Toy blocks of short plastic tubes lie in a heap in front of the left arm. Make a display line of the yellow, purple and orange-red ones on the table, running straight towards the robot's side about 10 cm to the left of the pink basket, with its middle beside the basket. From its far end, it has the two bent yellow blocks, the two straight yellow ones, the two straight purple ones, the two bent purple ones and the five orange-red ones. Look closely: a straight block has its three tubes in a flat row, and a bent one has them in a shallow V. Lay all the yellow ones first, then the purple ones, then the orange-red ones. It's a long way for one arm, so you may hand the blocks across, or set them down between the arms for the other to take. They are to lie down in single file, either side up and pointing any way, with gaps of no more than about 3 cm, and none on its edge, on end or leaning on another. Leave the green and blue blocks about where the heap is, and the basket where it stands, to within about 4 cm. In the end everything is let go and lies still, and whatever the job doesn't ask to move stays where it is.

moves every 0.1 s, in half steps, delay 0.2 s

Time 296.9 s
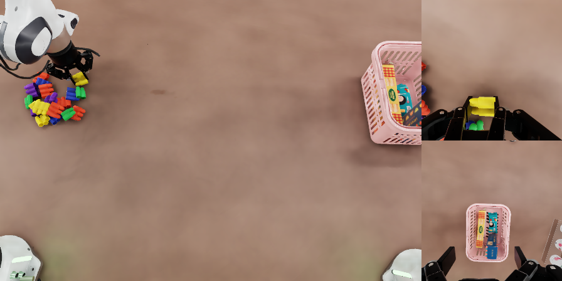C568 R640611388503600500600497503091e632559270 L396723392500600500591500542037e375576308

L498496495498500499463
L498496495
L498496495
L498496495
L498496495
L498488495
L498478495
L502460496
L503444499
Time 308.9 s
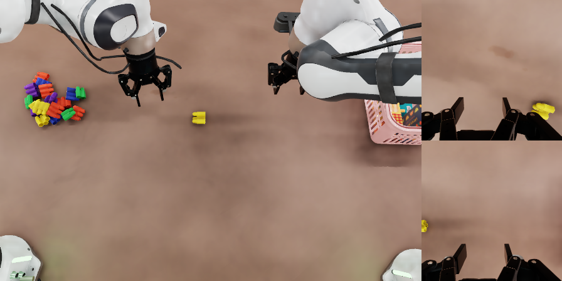C568 R547682359498600503600502500062e615562273 L453708364503595470594508533064e391577305

R425534518504500495500 L417480494510456502500
R425534518504500495500 L418480497510454502500
R424534517504498495500 L418478497510454502500
R424536517504498495500 L419478498510454502500
R424536517504500495500 L419478500510454502500
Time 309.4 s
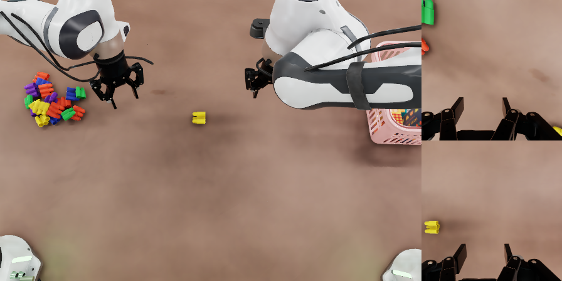C568 R535686358499600505600501500062e610565279 L436708363504597477583509555064e385569297

R424536517504500495500 L420478501510454502500
R424536517506500496500 L420478502510454502500
R425536518506500496500 L421478503513456501500
R425536518506500496500 L421478505513456501500
R425536520504500495500 L419476504513458501500
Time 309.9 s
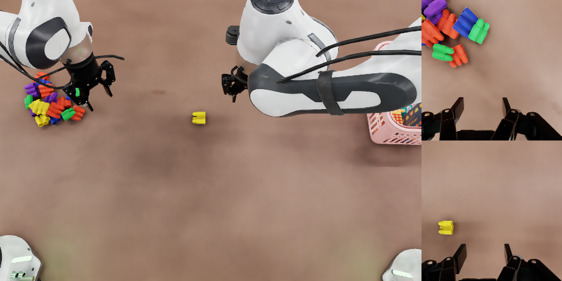C568 R521690357499600506600501501062e604570284 L418707363504599484566509575064e380564289

R426536521504500495500 L418476506512458503500
R428538522505500494500 L415476507512460503500
R431540521505502494500 L414476509512460503500
R433544520506502492500 L411476512512464503500
R436546519506502492500 L408476513511466505500
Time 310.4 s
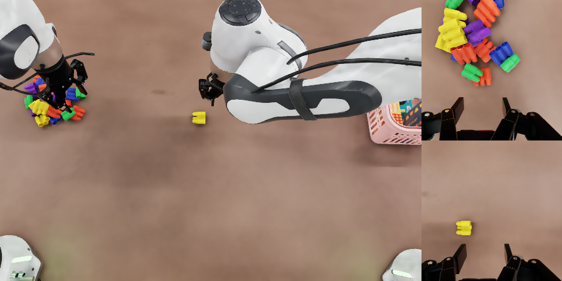C568 R507694356497600507600503501062e597576289 L402705362504599491546506589064e376561283

R441552519504500491500 L408476513511468505500
R444552520504500491500 L412478514510470507500
R461544522504502491500 L436480514509478504500
R473544525506502492500 L445482514507482503500
R483542523506502492500 L453484516507486503500
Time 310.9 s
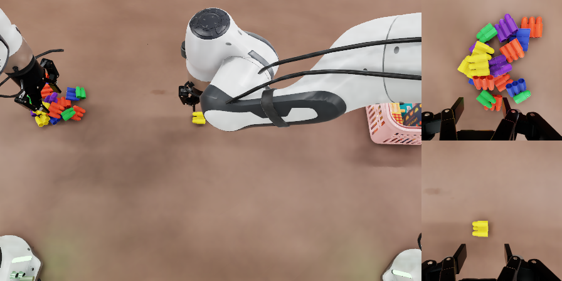C568 R495700355497600508600503501062e590583292 L385705362502600496529504596064e372559278

R488540521506502492500 L453484516507486503500
R491538520505502494500 L457484517507488503500
R493530521505500494500 L468484516505490503500
R497530521505500494500 L475486517505492503500
R499530522505500494500 L479488517505492503500
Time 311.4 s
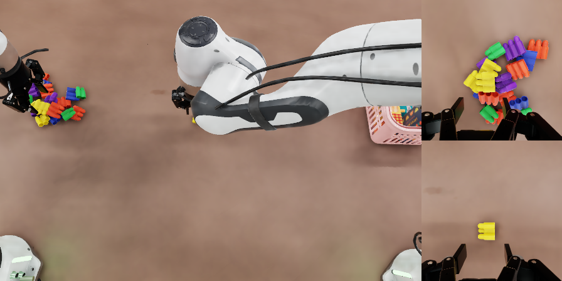C568 R492705356497600508600502501062e586588294 L378705361501600497523503597064e371558277

R500532520505500494500 L476492518506492501500
R500534520507500494500 L475494517506492501500
R498534519507500494500 L475496517504494502500
R497534521507500494500 L475496517504494502500
R497528521507500494500 L482494520504496502500
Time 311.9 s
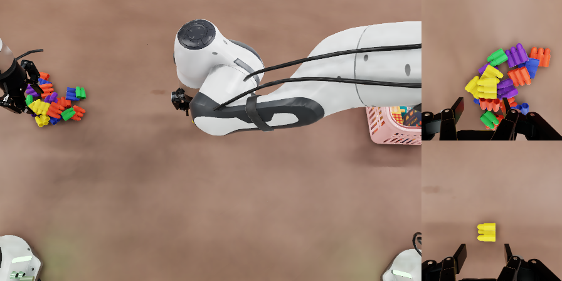C568 R492707356498600508600502501062e585589294 L375706361501600498520502598064e370558277

R497524521507500494500 L485492522
R497520521506500496500 L488492521
R497518521506502496500 L490492522
R499518522506502496500 L490492522
R500518520506500496500 L490492522
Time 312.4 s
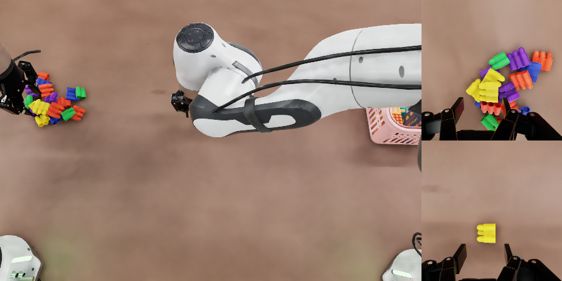C568 R492709356498600508600501501062e584591295 L374706361501600498520502598064e370558277

R499518517506500496500 L492492518
R498514510 L495494515
R496506505 L500494513
L504496511
R500496500 L505500504
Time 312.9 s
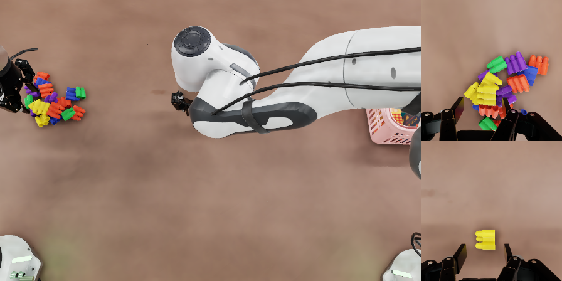C568 R492712358500599511600500501062e583592295 L372705363500600500519500598064e370558277

R504494500 L504502500
R504496500 L502504496
R505496498 L501504498
R505496498 L499504497
R505496498 L499504497
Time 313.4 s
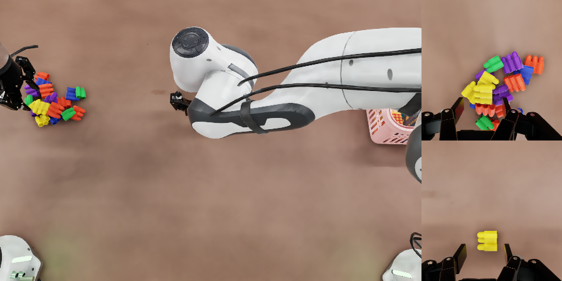C568 R491712359500599511600500501062e583593295 L373704364500600501519499598064e370558277

R505496498
R505496498
R505496498
R505496498
R505498498
R503498497
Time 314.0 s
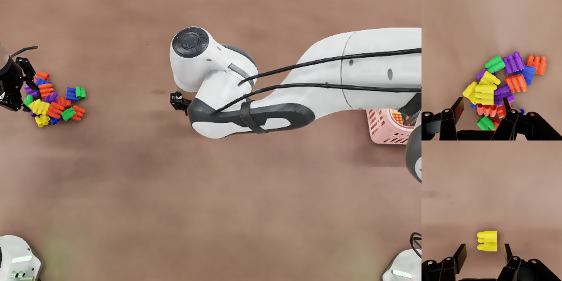C568 R491711359500599511600500501062e583593295 L373705363500600500519500598064e370558277

R504500495
R504500495
R504500495
R503500497
hold
hold
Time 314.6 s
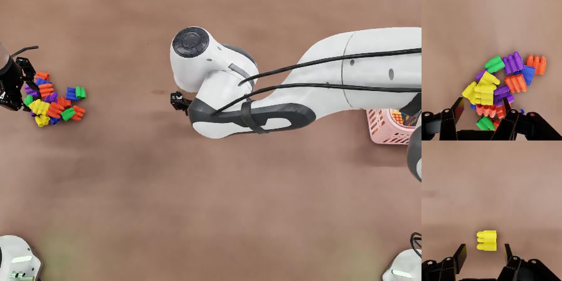C568 R492711358500599511600500501062e583593295 L373705363500600500519500598064e370559278

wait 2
R499514506 L498512504
R497528512502502501500 L495524506503502499500
R496542514 L494538508
R492554516 L495548511
R487558514 L495548511
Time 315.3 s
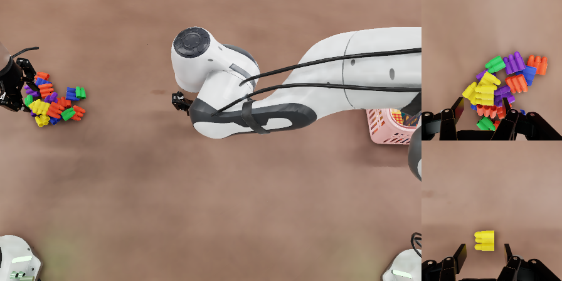C568 R493713359501599511600499500062e583593296 L373707363500600500519500598064e370559280

R483558512 L496546509
R481550509 L496536505
R480542506499502502500 L496528498501504498500
R480528506 L496516498
R477520507 L497508501
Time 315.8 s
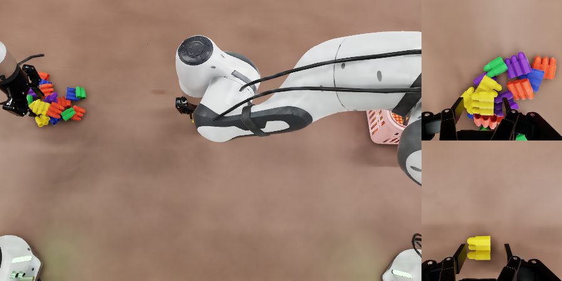C568 R494720359501599511600499500062e582596297 L372714363500600499519501598064e370561285

R475514511 L497502505
R475514511 L497500507
R475514511 L496502505
R476514509 L497502501
R479514508
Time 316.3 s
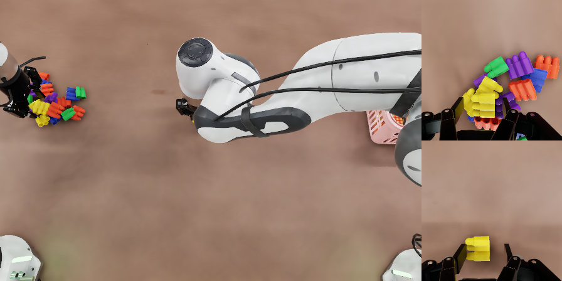C568 R494720359502599510600499499062e582597297 L372715363500600499521501598064e370562286

R483512508 L502502496
R490508507500500500460 L503502497501498498460
R496502505500500500460 L503500497500498500460
R501496503500500500460 L504500495500500500460
R504494500500500500460 L504500495500500500460
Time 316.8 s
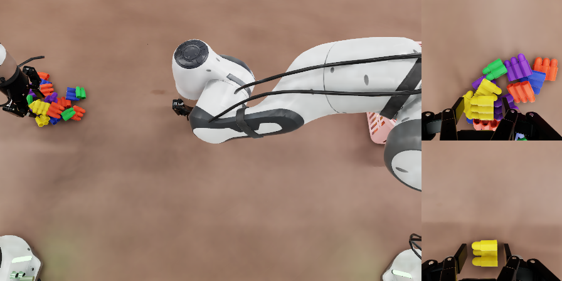C568 R491723360500599511600500499042e580600298 L371715364500600500520500598045e370562286

R506494496500500500464 L504500495500500500464
R506496496500498500464 L504500495500500500464
R507496494500498500464 L504500495500500500464
R507496494 L504500495
R507496494 L503500495
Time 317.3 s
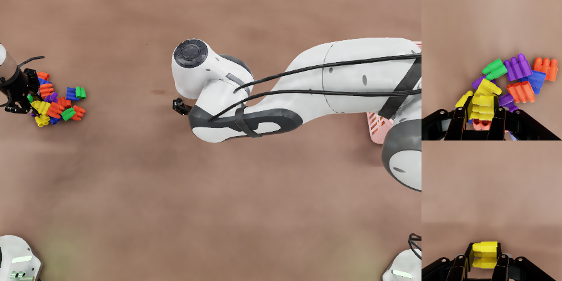C568 R491723360500599511600500499036e580600298 L372715364500600500521500598036e370562286

R507496494 L502500496
R506496496 L502500496
R504486495 L502494496
R503478497 L500488496
R503462499 L500476496
R503450499 L500464496
R503432497 L500448496
R507420494 L499434497
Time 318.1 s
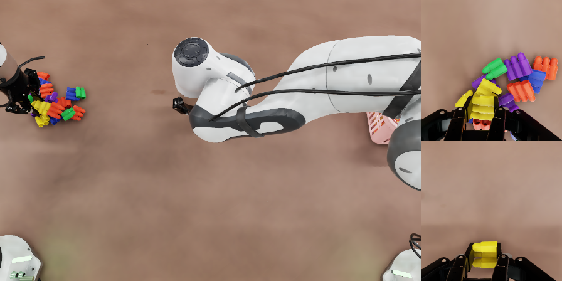C568 R491719361500599512600500499036e581597297 L372715364500600500521500598036e370561285

R508412493 L499420497
R506410487493500497490 L499414497
R505438485492500498490 L499430497
R501468483491500500490 L499450497
R501494483490498502490 L497470497
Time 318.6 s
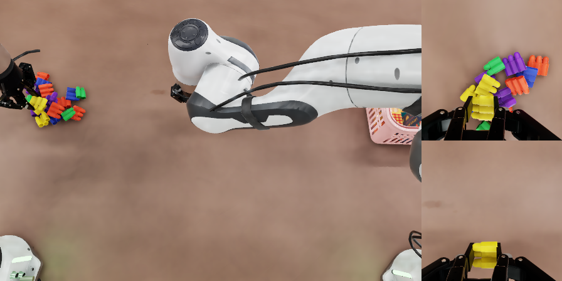C568 R492703362501599515600499499036e583591294 L372706364501600500521500598036e370559279

R501508483488498501490 L497482497
R500510485488498501490 L497488497
R497504488490498502490 L498490499
R495502491493498501490 L497492501
R495502496 L497494501
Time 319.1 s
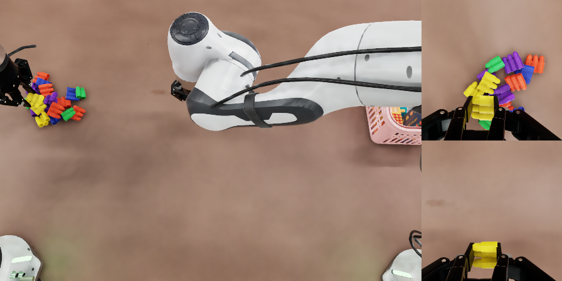C568 R492702361501599513600499499036e585589293 L372703363501600500520500598036e370558275

R496502498 L497496503
R496502500
R495502502
R494502504
R496502505
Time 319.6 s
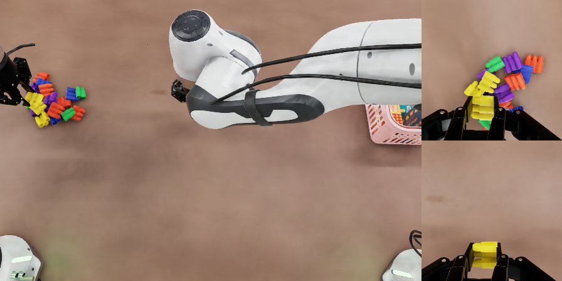C568 R492702360501599511600499500036e585589294 L372702363501600500520500598036e370558274

R496502505
R496502505
R497502503
hold
hold
hold
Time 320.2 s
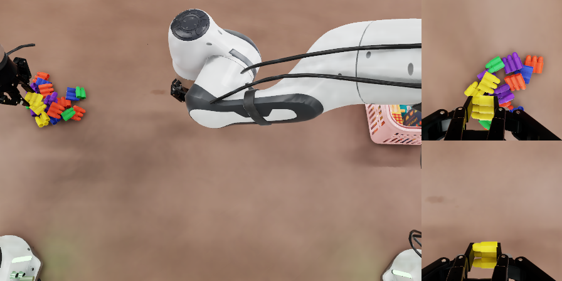C568 R492702360500599511600500500036e585589294 L372702363500600500520500598036e370558274

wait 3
R517500515 L522504501500504500490
R536502532 L544504501500508500490
R556504550 L569506499498512499490
R573506562 L584508499498516499490
R580506566 L593510499497520497490
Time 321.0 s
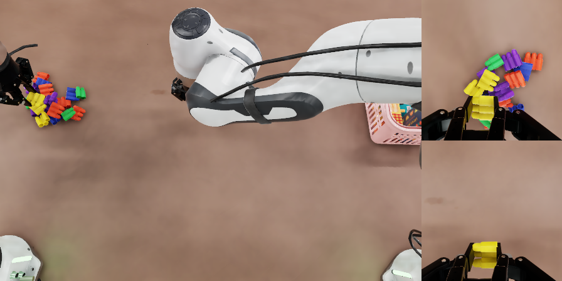C568 R494702363501599511600499500036e586590295 L376702363500600500523500597036e370558274

R581508562 L592512501497522497490
R579508559 L593512504495524496490
R576506555 L592516505495524496490
R574504554 L595518509494526495490
R574504554 L595522509494530495490
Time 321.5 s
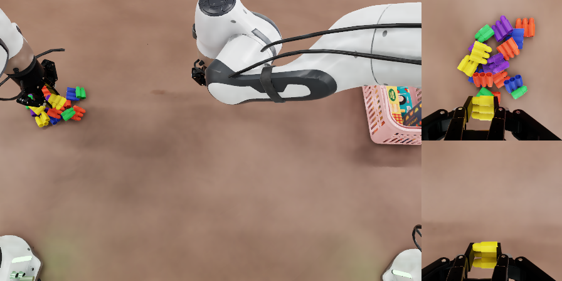C568 R508704376502600510600498500036e591590299 L392701361500600499537501593036e374558275

R576502555 L598522508493532492490
R576502555 L598522508493534492490
R578502556 L599522506493534492490
R575504557 L600522507493534492490
R575504557 L603522506491536491490
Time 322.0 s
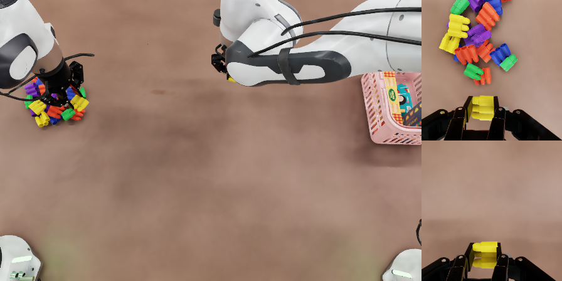C568 R521705388502600510600498500036e596590303 L408702361500600497554502584036e377559278

R573506556 L603522506491536491490
R572508558 L603522506491538491490
R571510561 L605522507491538491490
R568510562 L606524505491538491490
R566510566 L606524505491538491490
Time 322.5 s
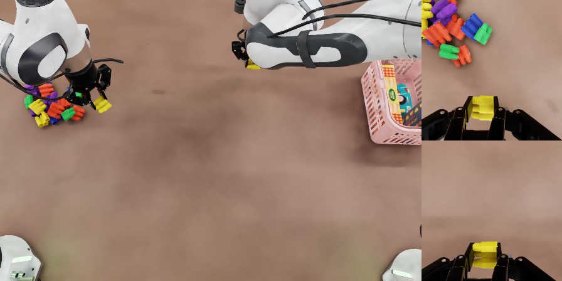C568 R535705398502600509600498500036e601590306 L425703361500600495571504570036e381562283

R565510570 L604524504491538491490
R564510572 L603524506491538491490
R564510572 L603524506491538491490
R564510572 L603524506492538494490
R564510572 L603524506492538494490
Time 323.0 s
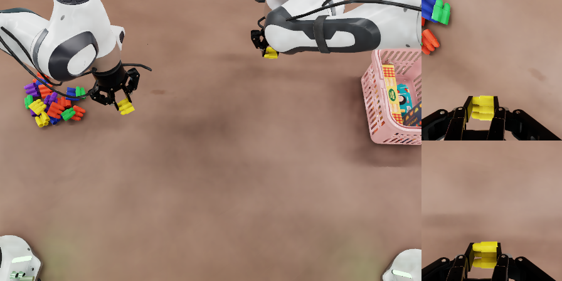C568 R549706411501600510600499500036e606593311 L443704360502600491586503551036e387566290

R566510571 L603524506492538494490
R566508571 L605526507492538494490
R569508570 L603526506493536492490
R567508569 L605526507493534492490
R567508569 L606526505492534494490
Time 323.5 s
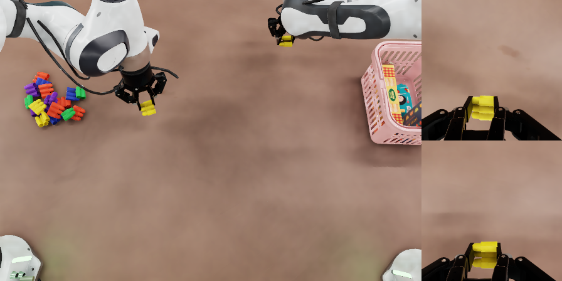C568 R562707423501599511600499500036e611598315 L460705360500599488595503531036e393571296

R567508569 L606526505492532494490
R566508571 L608526504492532494490
R568510571 L608528504490530493490
R568512571 L608530504490528493490
R566518571 L606538505493526492490
